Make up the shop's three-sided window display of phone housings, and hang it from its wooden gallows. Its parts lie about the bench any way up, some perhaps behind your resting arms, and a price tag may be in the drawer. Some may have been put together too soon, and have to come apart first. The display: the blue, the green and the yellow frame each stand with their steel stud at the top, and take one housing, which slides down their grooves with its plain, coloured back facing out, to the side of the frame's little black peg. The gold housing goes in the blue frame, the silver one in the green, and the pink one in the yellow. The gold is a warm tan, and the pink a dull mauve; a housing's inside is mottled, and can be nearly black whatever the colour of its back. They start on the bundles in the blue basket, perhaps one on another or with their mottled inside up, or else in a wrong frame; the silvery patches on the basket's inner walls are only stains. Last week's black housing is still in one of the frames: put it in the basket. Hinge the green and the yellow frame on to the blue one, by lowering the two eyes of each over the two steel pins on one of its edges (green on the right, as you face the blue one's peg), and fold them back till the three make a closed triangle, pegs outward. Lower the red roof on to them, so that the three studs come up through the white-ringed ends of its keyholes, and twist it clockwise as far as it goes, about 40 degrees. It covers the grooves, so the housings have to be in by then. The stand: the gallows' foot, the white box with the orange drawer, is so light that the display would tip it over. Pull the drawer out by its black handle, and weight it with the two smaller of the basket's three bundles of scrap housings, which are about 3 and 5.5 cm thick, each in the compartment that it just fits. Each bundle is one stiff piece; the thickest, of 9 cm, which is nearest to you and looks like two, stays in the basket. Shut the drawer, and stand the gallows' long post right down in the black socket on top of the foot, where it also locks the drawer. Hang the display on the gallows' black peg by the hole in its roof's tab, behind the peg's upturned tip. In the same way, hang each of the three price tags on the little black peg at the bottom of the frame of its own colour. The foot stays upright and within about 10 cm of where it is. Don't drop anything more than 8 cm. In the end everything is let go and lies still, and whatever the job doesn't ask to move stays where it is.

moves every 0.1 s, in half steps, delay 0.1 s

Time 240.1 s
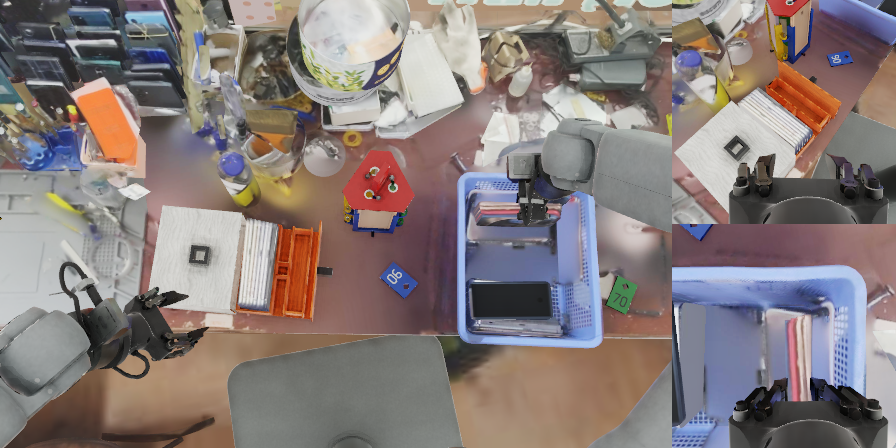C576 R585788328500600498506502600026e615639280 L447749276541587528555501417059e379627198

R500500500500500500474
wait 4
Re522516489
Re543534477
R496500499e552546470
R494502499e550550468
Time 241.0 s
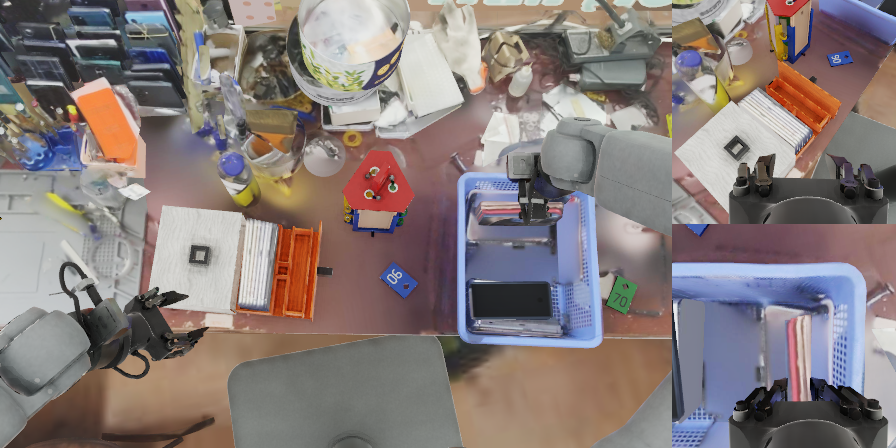C576 R586788328501600498505502600026e619643277 L447749276541587528555501417059e379627198

R494502499e547554468
R496502498e543556467
R496502498e539558467
R496502498e535562466
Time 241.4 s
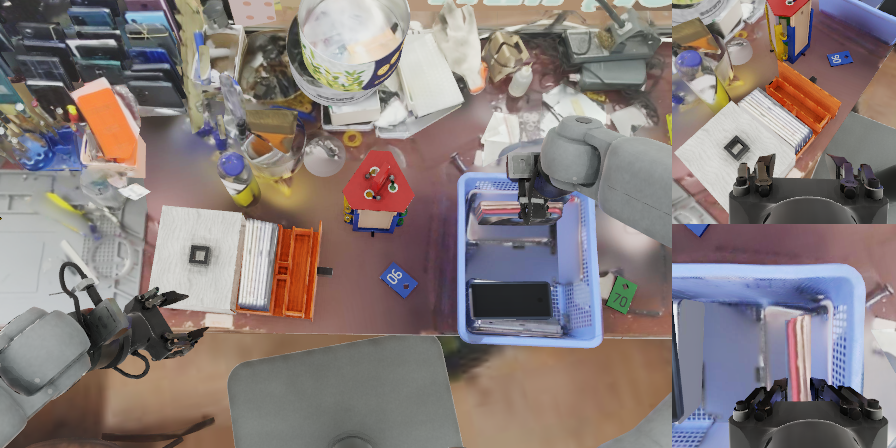C576 R585788328501600498505501600026e628653271 L447749276541587528555501417059e379627198

R496502498e530564468
R497504496e526564467
R497504496e522566469
R497504496e515552474
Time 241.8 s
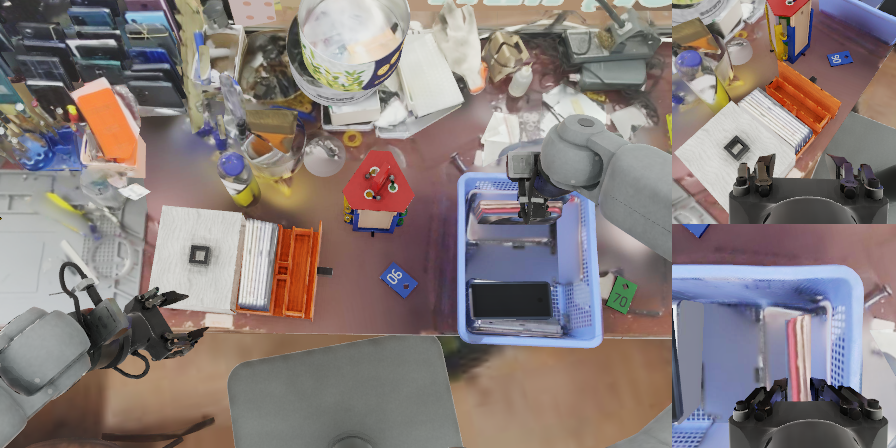C576 R585788329501600499505501600026e633665266 L447749276541587528555501417059e379627198

R499506494
R501504496
hold
hold
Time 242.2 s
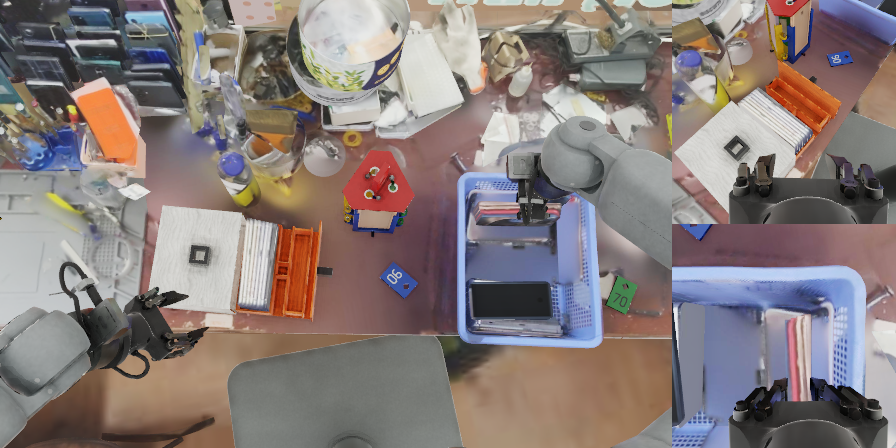C576 R585788328500600498506502600026e635670263 L447749276541587528555501417059e379627198

hold
R500472500
R500444500
R497410508
R497392510
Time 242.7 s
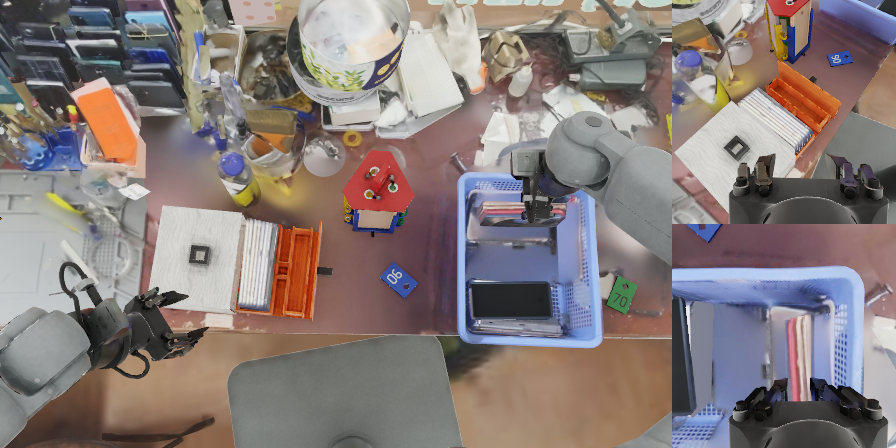C576 R586782327501600497506503600026e636669261 L447749276541587528555501417059e379627198

R493388507
R491392505
R477432479504488501490
R465468457504476501490
